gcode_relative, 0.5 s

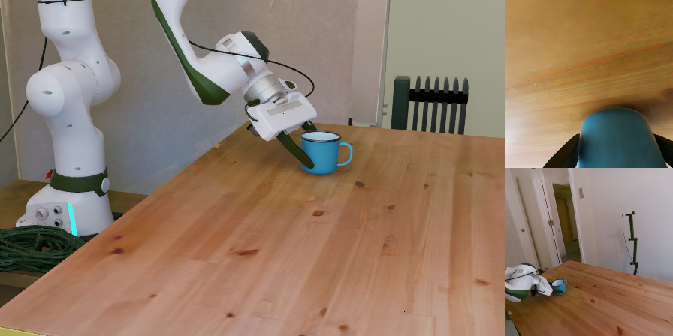R 520 103 26, 69 -25 -68, 33 95 -1, 82. Camera 726 -1321 466, -23 92 -31, 97 24 0

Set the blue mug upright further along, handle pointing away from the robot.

G91 G1 X0.0 Y0.6 Z-0.5 A0.0 B0.0 C0.0 S66.4
